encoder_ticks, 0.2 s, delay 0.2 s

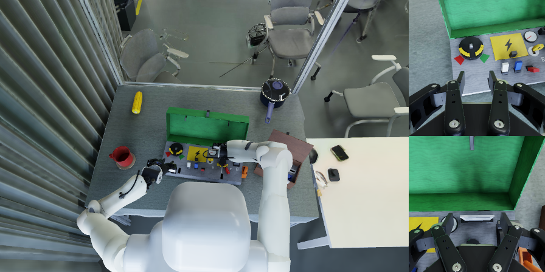R joints -95 -7 140 -79 -80 36 -14, 524 -116 152, 57 -6 -82, -10 -99 0, 76. L joints -25 36 -45 -120 -51 42 -70, 407 168 185, 60 -16 -78, -25 -97 0, 41. Camera -22 -19 1273, 47 2 -88, 5 -100 1
971,1968,3636,1152,1141,2457,1890,76,1762,2457,1531,680,1463,2531,1256,41

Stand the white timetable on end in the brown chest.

1014,1985,3650,1206,1165,2431,1901,35,1762,2457,1531,680,1463,2531,1256,41
